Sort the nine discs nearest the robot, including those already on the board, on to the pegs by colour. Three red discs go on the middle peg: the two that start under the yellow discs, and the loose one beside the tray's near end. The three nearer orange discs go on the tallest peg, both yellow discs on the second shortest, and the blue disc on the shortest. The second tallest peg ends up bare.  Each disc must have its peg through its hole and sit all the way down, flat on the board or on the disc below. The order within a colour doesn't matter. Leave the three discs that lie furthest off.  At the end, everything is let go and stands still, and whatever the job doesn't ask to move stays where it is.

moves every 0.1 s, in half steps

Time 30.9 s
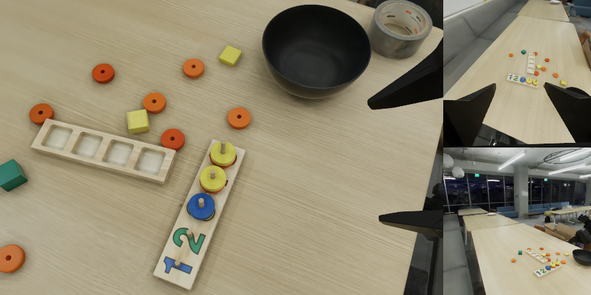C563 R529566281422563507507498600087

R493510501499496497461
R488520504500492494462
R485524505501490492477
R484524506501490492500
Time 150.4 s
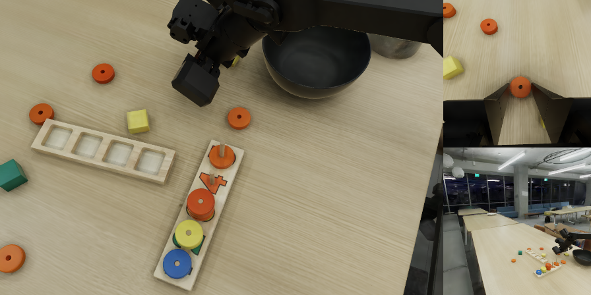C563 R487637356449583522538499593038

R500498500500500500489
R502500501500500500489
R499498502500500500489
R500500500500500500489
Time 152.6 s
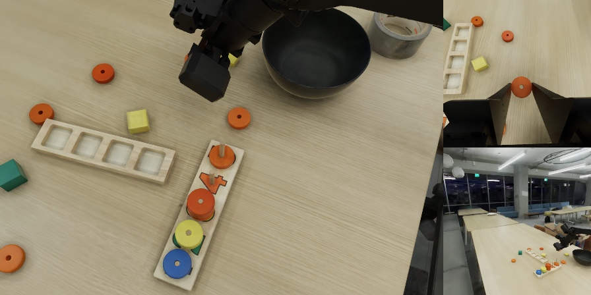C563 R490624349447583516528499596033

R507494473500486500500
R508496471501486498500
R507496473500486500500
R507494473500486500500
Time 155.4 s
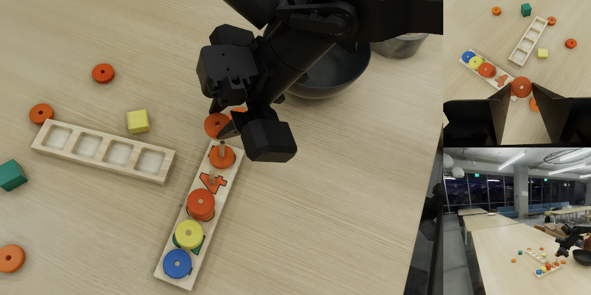C563 R498618317446583486474499596033

R502500490500496500500
R504500491500494500500
R504500491
R503498493500496500500
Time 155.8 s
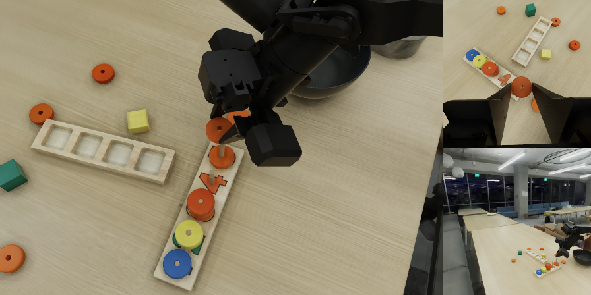C563 R499618315447583485470499596033

R502500494
R500502496
R500506494
R501508492
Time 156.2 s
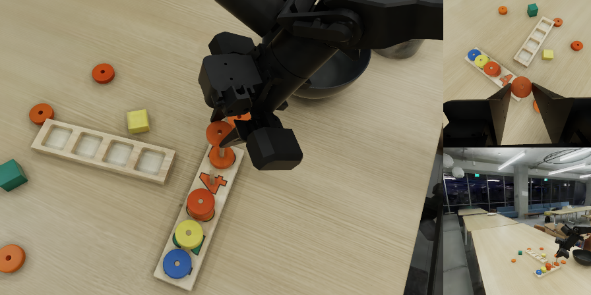C563 R499618314447583484470499595033

R503506493
R502506494
R502506496
hold
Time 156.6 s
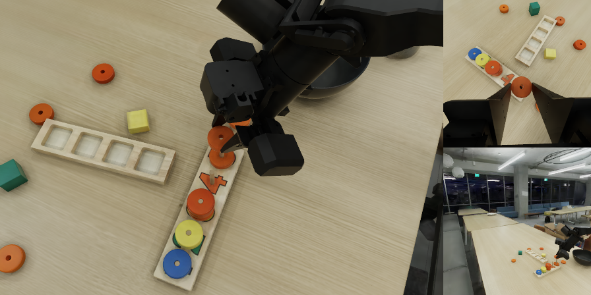C563 R500619313447583484470499595033

hold
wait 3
R502502501
R503504499
R502506501
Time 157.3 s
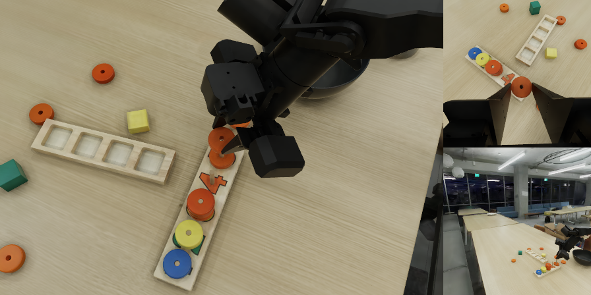C563 R500620312447583484470499595033

R502506501
R502508501
R500510500
R500508500
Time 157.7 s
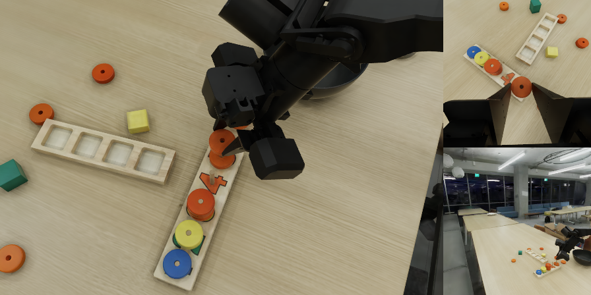C563 R500621312447583484470499595033

R500510500
R500510500
R500510500
R500506500
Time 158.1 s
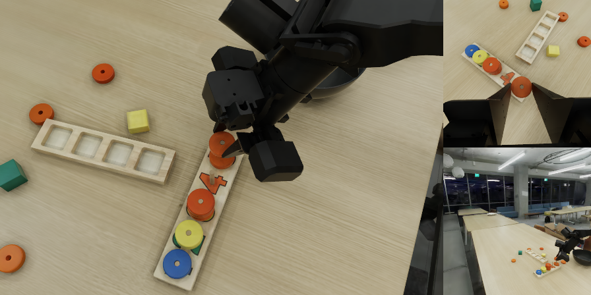C563 R500623312447583484470499595033

R500506500
R500508500
R500510500
R500510500
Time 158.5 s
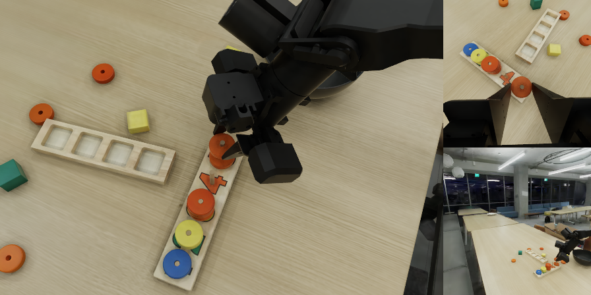C563 R500624313447583484470499595033

R500506500
R500506500
R500508500
R500512500
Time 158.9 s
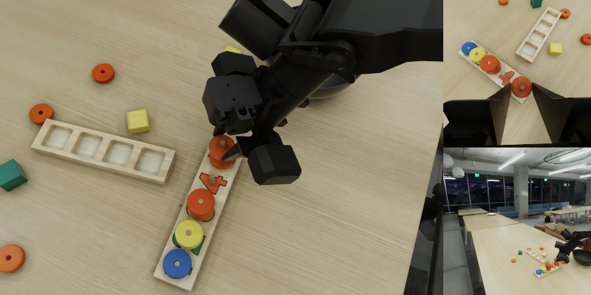C563 R500626313447583484470499595033

R500510500
R500506500
R501506498
R503510499
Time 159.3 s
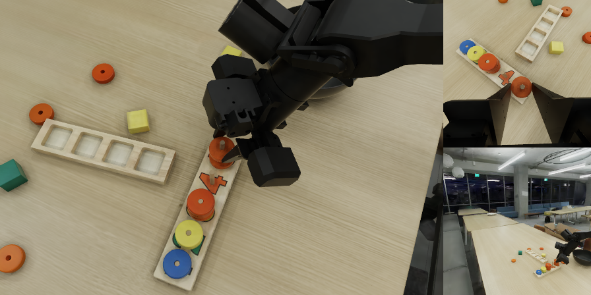C563 R500627313447583484470499595033

R501510498
R500510500
R500506500
R502508501
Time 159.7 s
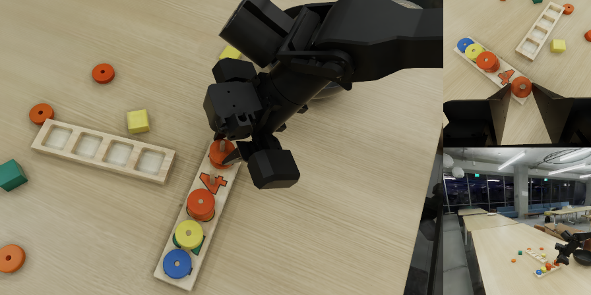C563 R500629312447583484470499595033

R500508500
R500510500
R500510500
R500506500
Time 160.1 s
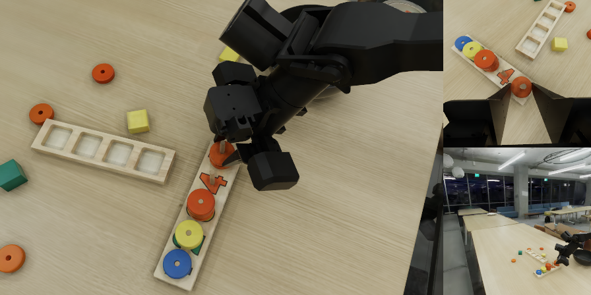C563 R500630312447583484470499595033

R500502500498498499515
R500500500498498499515
R500500500500498500510
hold
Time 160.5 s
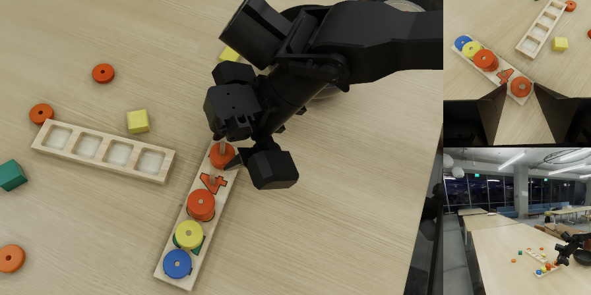C563 R500630313447583484469499595047

hold
hold
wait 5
R500482500
R500466500
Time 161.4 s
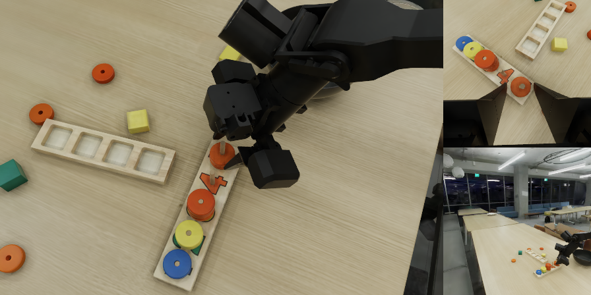C563 R500628313447583484469499595047

R500458500
R501460498
R503460499
R502458501
